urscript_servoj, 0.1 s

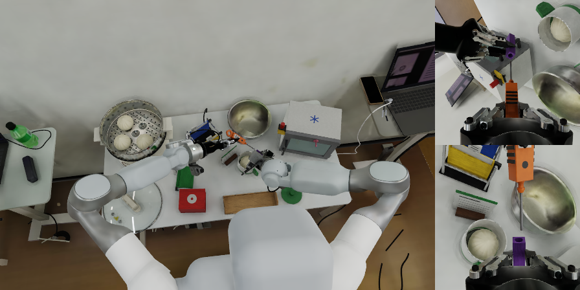R joints 24 42 -82 112 93 -41 47, 537 -170 174, 62 -2 -79, 57 -69 46, 19. L joints -36 -53 97 -91 41 -5 -15, 577 -59 275, 36 -84 -40, 44 53 -72, 21. Camera 14 57 1409, 43 -3 -90, -11 -99 -2
servoj([0.4161, 0.7260, -1.4353, 1.9475, 1.6299, -0.7109, 0.8282]) # right
rq_move(202) # right
servoj([-0.6238, -0.9199, 1.6915, -1.5834, 0.7206, -0.0852, -0.2703]) # left
rq_move(196) # left

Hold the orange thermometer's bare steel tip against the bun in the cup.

rq_move(255) # right
servoj([-0.6191, -0.9247, 1.6923, -1.5870, 0.7226, -0.0802, -0.2673]) # left
rq_move(255) # left
